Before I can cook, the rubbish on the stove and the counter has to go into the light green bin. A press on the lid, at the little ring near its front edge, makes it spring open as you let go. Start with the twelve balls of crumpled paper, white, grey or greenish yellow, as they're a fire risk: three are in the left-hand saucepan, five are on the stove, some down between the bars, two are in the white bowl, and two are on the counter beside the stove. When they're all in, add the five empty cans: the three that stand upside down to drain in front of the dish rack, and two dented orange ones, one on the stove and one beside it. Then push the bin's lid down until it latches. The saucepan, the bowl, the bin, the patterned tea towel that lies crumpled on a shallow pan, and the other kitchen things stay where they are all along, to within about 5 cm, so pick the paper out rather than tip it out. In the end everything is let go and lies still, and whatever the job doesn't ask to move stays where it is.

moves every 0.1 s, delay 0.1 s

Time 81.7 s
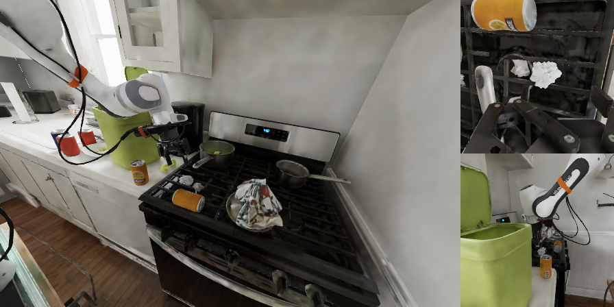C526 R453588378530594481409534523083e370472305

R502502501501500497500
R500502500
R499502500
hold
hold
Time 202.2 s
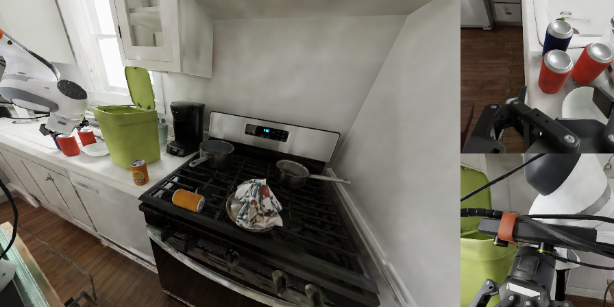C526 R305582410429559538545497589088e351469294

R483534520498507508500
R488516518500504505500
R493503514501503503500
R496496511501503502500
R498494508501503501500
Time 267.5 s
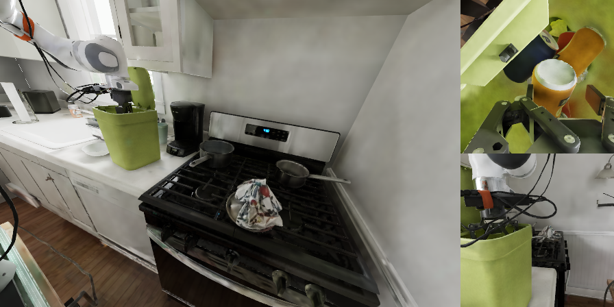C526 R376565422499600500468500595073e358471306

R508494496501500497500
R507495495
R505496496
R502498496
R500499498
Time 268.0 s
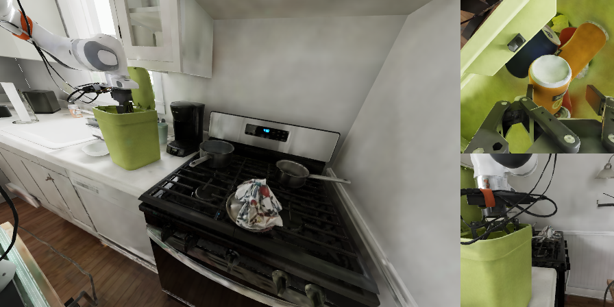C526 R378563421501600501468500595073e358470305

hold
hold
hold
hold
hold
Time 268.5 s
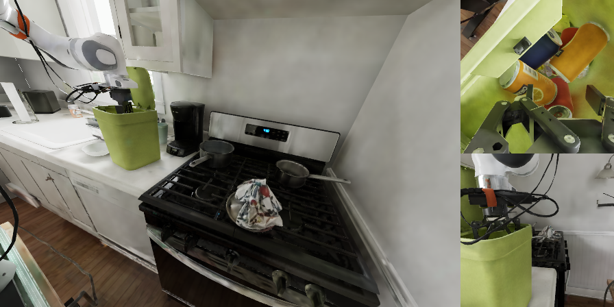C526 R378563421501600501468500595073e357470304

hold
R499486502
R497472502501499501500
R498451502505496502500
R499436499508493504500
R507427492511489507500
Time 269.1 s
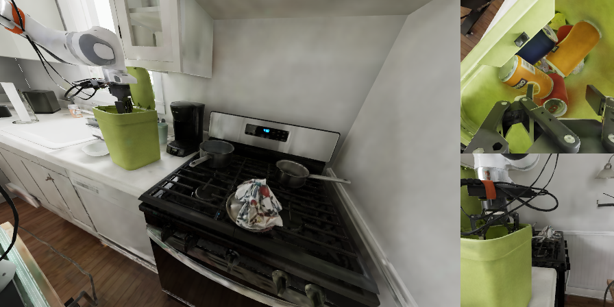C526 R379554422502600506465495594073e356469300

R514424486514487510500
R525426483516485512473
R531429482517483513472
R537432485517482514460
R540433489517481515460
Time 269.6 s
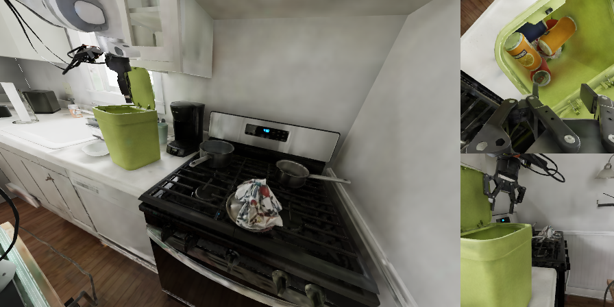C526 R390527416489596526451472583051e355468288

R542434496517480515460
R542434502518479515460
R541436514518479515468
R541438526517479514478
R536445543516480513487
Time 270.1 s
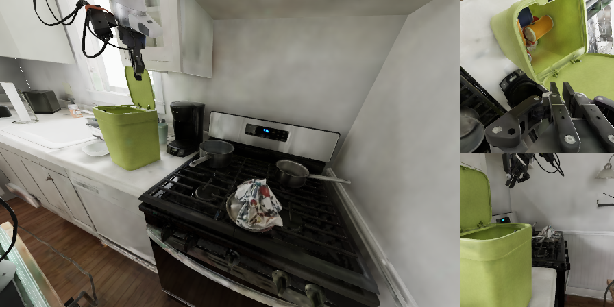C526 R407502413465583544443444560005e361469290

R532451556516480512500
R521470560512483509500
R513487559508486506500
R498506550504490503500
R487516540502493502500
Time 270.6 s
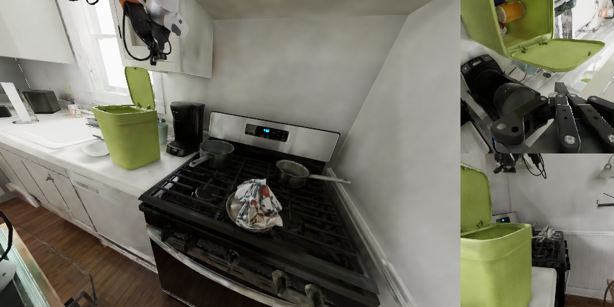C526 R415493429450572548442431542001e371473307

R479520531501495501500
R476519528502497501500
R478517523503498501500
R481518518502498501500
R487512511
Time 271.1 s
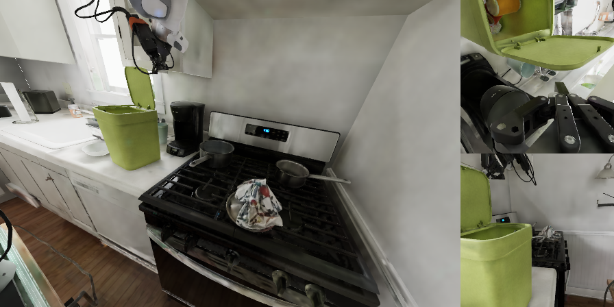C526 R408501439448572547440431540001e372475313

R491506506
R495501503
R496499502
R496499502
R496499502
R496499502
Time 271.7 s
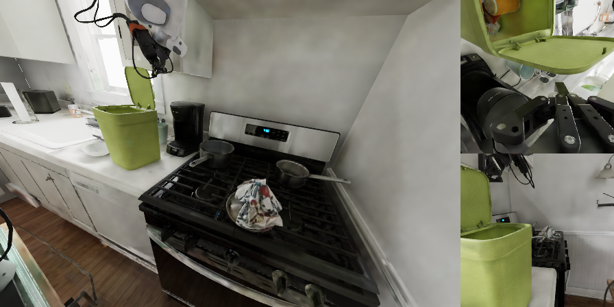C526 R407503440448572546440431540001e372475313

R497499501
R498499500
hold
R500498499
R500498500
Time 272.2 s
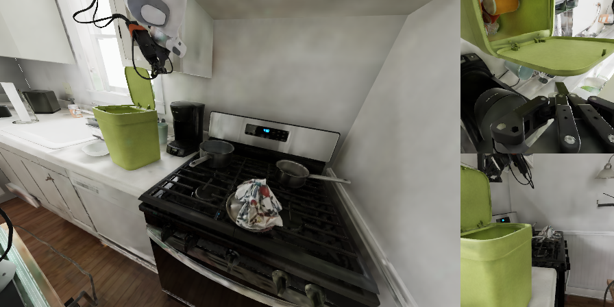C526 R406503440447571547440430539001e372475313

hold
hold
hold
R495502495
R492503490
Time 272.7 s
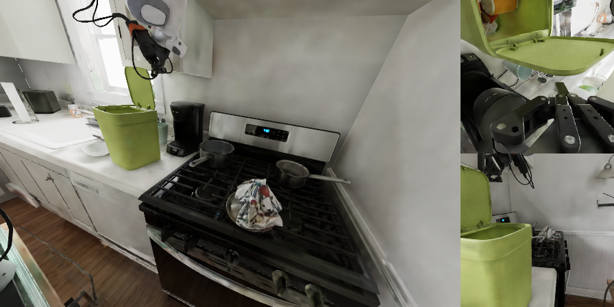C526 R406503440447571547440430539001e371474312

R487503481
R485502475
R482503467
R480505462
R475511459
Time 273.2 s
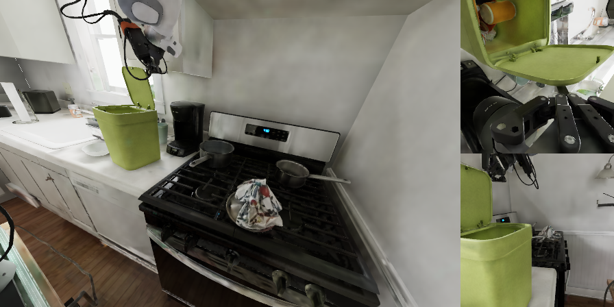C526 R401503433445569548442428538001e367472304

R471516458
R466522461499500497500
R462526463499500497500
R462531466498500497500
R463534467498500497500
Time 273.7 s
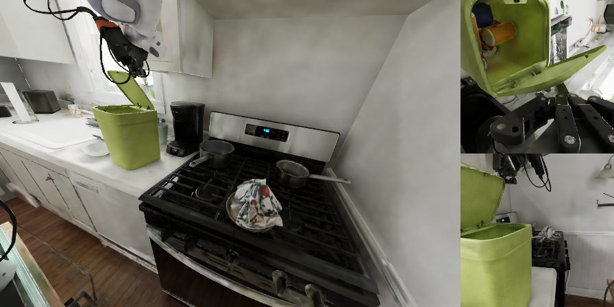C526 R389509421445568548442427538001e360469289

R466538471499500497500
R468540473499500497500
R471542478499500497500
R473542482
R476539487
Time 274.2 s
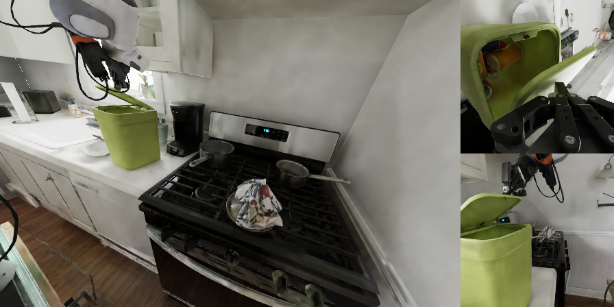C526 R376524413446570547441429539001e354469278

R479536491
R483529496
R487524499
R490519501
R492516503
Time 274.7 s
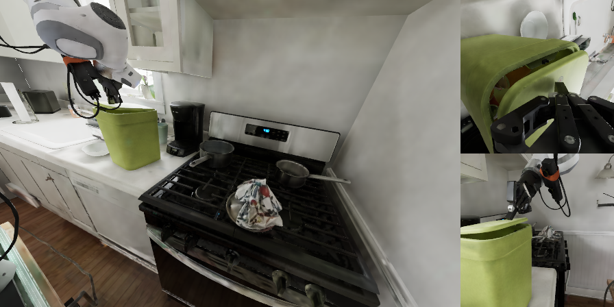C526 R370536411447571546440430539001e352469274

R494513503
R496511503
R497514504
R497517504
R497517503
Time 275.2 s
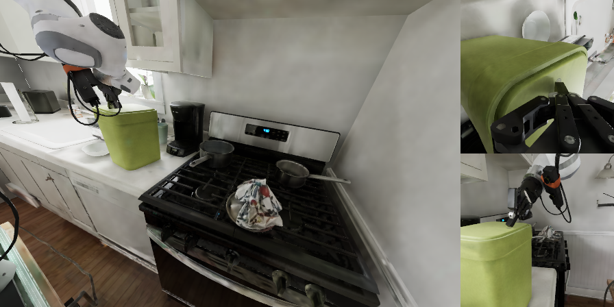C526 R369540411447570548441429538000e352469274

R498517503
R498517503
R498517503
R498517503
R498517503
R498517503
R498517503
R498517503
R498517503
R498517503
R498517503
R499506502
R501495501
R501482497
R501470493
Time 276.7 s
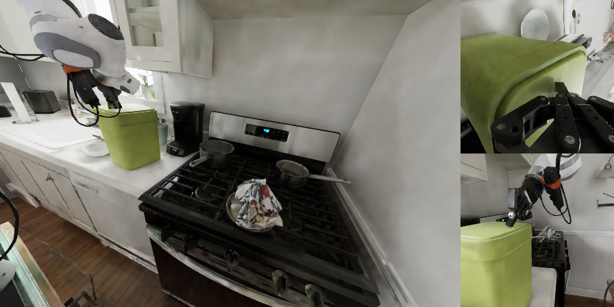C526 R369539411447569549441428538001e351470272

R501457481498499500540
R503447470497500500540
R506446458497501500540
R507449450497501500540
R507460448497501500540
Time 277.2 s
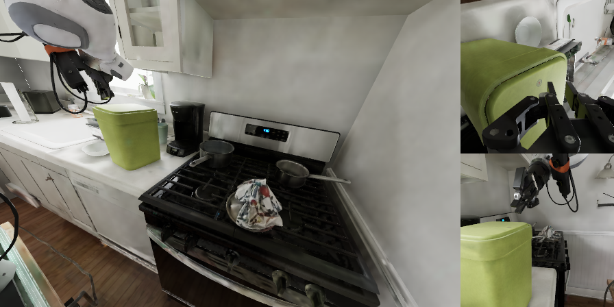C526 R368524401446569549440428536030e348472264

R506471449497501500540
R505484463496501500540
R504493477496501500540
R504499488496501500533
R505501493495501500524
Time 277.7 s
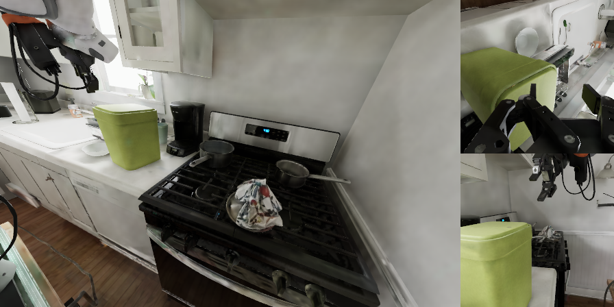C526 R369517390446568549440428535074e343476253

R506500495495501500515
R506499496495501500506
R505497497497501500500
R504495499
R502494501
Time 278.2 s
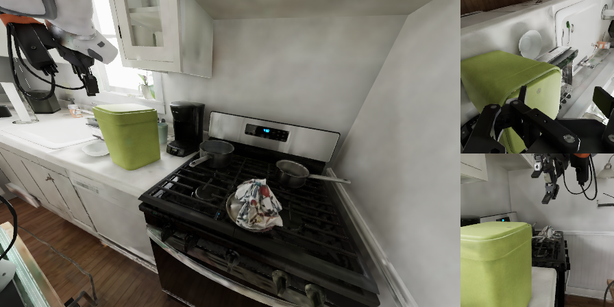C526 R370518388447570548441429538089e343476253

R501496502
R500498502
R499500502
R499501502
R499501502
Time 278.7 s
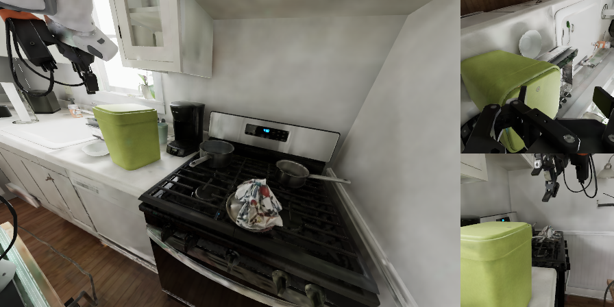C526 R370517388447570547441429538089e344476253

hold
hold
hold
hold
hold
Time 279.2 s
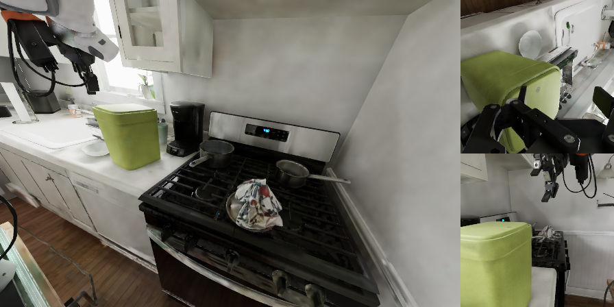C526 R370517389447570547441429539089e344476254

hold
hold
hold
hold
hold
